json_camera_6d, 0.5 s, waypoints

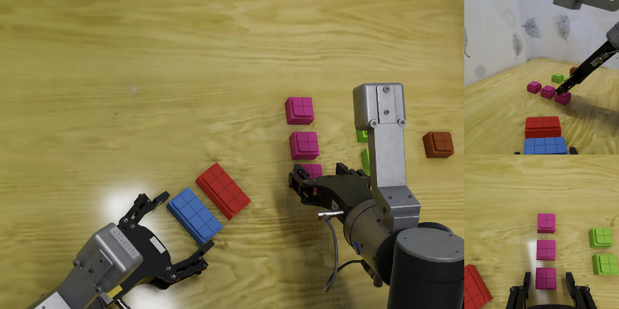R 109 23 754, -22 -31 93, 97 -1 23, 47. L -59 82 715, 62 -45 64, 66 74 -13, 69. Camera 713, 23 -36 -90
{"right": {"position": [0.109, 0.023, 0.754], "rotation": [0.059, -0.952, -0.299, 0.974, -0.010, 0.225], "gripper": 0.047}, "left": {"position": [-0.059, 0.082, 0.715], "rotation": [0.412, -0.505, -0.758, 0.665, 0.736, -0.129], "gripper": 0.069}}

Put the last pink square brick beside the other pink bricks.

{"right": {"position": [0.153, -0.004, 0.694], "rotation": [0.120, -0.874, -0.471, 0.972, 0.006, 0.237], "gripper": 0.048}, "left": {"position": [-0.089, 0.096, 0.638], "rotation": [0.413, -0.506, -0.757, 0.665, 0.736, -0.129], "gripper": 0.070}}
